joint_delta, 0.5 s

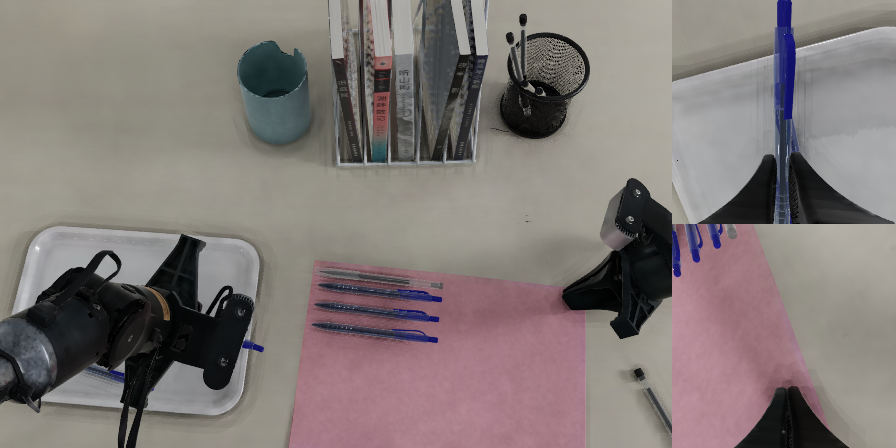R joints -18 119 -54 49 62 -110, 288 -242 15, -5 69 -72, 80 -40 -44, 0. L joints -30 89 -34 1 22 81, 246 168 49, 27 -11 -96, -90 33 -29, 7. Camera 3 -4 853, 40 2 -92, 1 -100 -2

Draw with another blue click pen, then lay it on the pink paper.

R501505500496490501500 L393518497563347260493
